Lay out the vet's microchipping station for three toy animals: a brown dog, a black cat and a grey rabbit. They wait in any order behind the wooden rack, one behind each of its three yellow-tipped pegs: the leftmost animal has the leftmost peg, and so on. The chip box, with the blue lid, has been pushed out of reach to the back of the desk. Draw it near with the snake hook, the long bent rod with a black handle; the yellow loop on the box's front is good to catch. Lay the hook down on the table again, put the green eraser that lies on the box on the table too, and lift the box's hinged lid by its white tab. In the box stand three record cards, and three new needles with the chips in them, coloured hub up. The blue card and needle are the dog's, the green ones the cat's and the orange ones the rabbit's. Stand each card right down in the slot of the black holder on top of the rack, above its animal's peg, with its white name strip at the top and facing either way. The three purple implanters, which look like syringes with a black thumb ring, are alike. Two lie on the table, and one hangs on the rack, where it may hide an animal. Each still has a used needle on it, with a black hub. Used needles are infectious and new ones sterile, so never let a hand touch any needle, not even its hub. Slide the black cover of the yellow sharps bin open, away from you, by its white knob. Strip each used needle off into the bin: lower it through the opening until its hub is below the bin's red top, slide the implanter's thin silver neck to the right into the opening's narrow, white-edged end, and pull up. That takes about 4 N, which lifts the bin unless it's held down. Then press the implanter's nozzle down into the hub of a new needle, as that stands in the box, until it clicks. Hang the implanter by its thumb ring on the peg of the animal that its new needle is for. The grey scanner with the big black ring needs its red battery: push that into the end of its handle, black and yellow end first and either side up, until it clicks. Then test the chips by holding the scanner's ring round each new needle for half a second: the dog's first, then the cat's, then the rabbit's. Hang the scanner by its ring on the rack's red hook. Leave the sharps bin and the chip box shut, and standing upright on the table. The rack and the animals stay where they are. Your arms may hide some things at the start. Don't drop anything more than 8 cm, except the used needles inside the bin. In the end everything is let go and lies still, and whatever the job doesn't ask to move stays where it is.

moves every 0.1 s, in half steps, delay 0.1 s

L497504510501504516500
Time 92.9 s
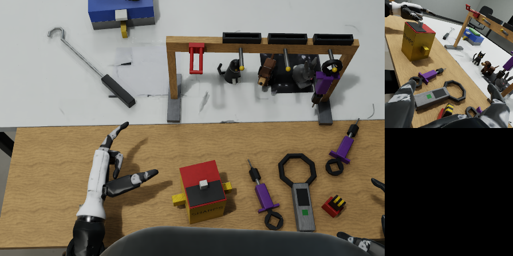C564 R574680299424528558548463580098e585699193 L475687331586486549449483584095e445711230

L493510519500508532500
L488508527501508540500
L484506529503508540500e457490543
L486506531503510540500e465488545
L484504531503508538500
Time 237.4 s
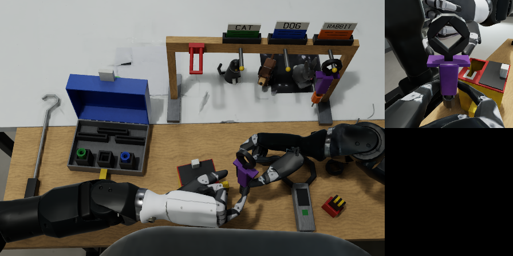C564 R524681314439530427428517567022e610644282 L518672310570527566571485431040e410669285

hold
hold
hold
hold
hold
hold
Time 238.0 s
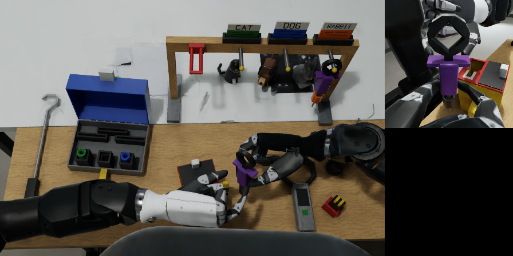C564 R524681314439530427428517567022e609645282 L518672310570527566571485431040e410669286

L509502509498498498500
L517504515
L519506517
L517502511
L513500509
L515500507
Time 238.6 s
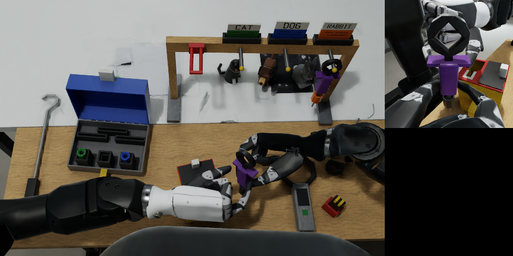C564 R524681314439530427428517567022e609645282 L520675313568528567573484433040e413670287

L515500509
L515500509
L515500509
L510500505
L508498501500502498460
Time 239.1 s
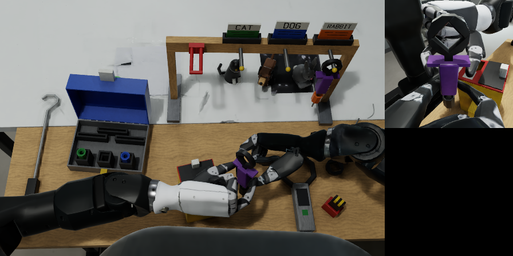C564 R524681314439530427428517567022e609645282 L523676315568528567573484433040e415671288

L504496500500502500460
L502496500500500500482
L502496500500500500483
L502496500500500498483
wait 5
R500500500500500500525
R500500500500500500525
R500500500500500500517
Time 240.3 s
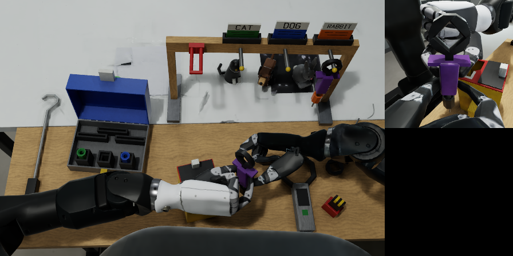C564 R524681314439530427428517567034e609645282 L523675315569528567572484433022e416671288

R500500500500500500506
hold
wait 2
R513492515
R526484530
R533480544
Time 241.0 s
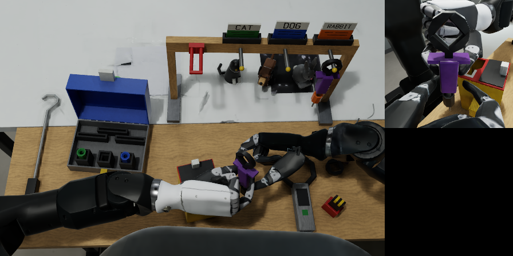C564 R527681316439530426428518567036e609645282 L524675315569528567572484433022e416670288

R531478546e492510503
R515488517514500501507e505520490 L490472499504500498490
R499498488522500502507 L480444497506500496490
R496508468524496500505 L472426498506500496490
R500504476514498501500 L478450502
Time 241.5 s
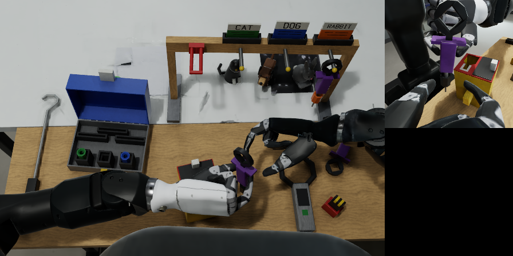C564 R529678318440539430427509567040e610647280 L521667314570525567571482432022e413667288

R499502480516498501508e514522477 L466462494508502503490
R496504474524496500508e516530473 L449464487511502507490
R492504472524498502506 L441458486513502507490
R494506472524498500508 L433482489515502513490
R496506472524496500507 L425506487513504519490
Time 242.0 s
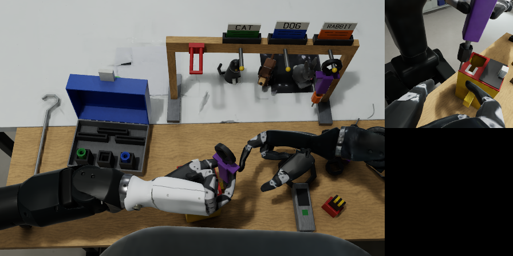C564 R528680313442552437425497566047e614651275 L511659310571522567570489429022e404659286

R494502470526494500505e512524473 L419518490514504523490
R492506468532496500508e514532469 L446514498509500515490
R488508465534496500508 L472508504505498508490
R487512461536494498510 L492504503
R489512463536494498508 L498504500
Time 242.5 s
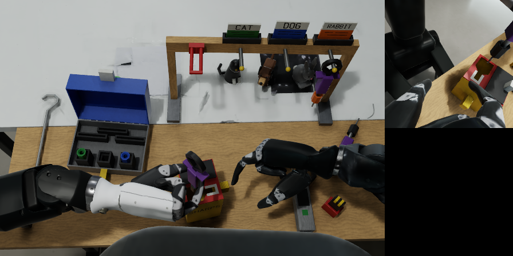C564 R525681305446569452421480558055e617655269 L501660309570525567569500428022e395652281

R490510465538496497510e512526469
R490512467538496497508e508528469
R486510467536494500509
R484512467536494498507
R484512469536494496509
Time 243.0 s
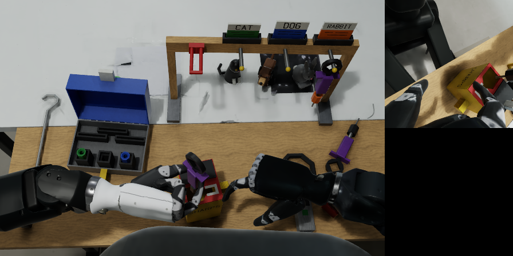C564 R522684298451584477418465545065e619660264 L501661309570525567569500427022e395652281

R486514471536494496508
R486514475536496496510
R484514475536496496508
R484514477536494496509
R485518479536494494507
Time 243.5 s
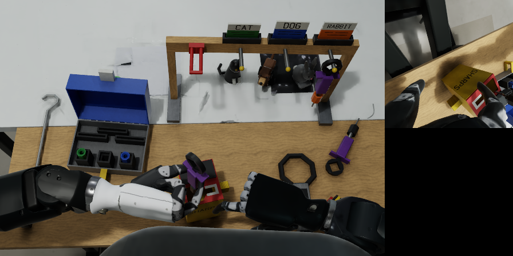C564 R519688294457590505414457527076e619664260 L501661309570525567569500427022e395652281

R485518483536496492509
R485516483534494494508
R485516487534494492509
R485520489536496492506
R483518491536496492505
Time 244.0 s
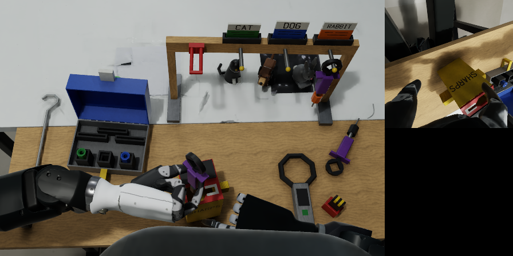C564 R516692292464587534409459509086e617670257 L501661309570525567569500427022e395652281

R483520493533496490500
R486520499533496490500
R486522499533496490500
R486524501533496488500
R486522503533496488500
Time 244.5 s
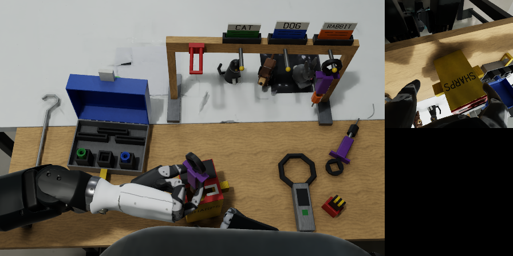C564 R513696293470574560406467494087e613675255 L501661309570525567569500427022e395652281

R486522507533494488500
R486524507533494486500
R485524511535496486500
R483524511535496486500
R485524513531496488500
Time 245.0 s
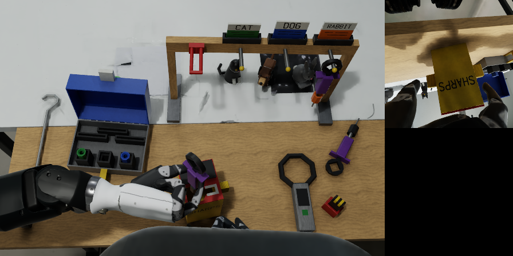C564 R511700297477554581403484483087e609680255 L501661309570525567569500427022e395652281

R487520513525496490500
R491516513520496493500
R491510511518496493500
R493508511516498493500
R493508511516498495500
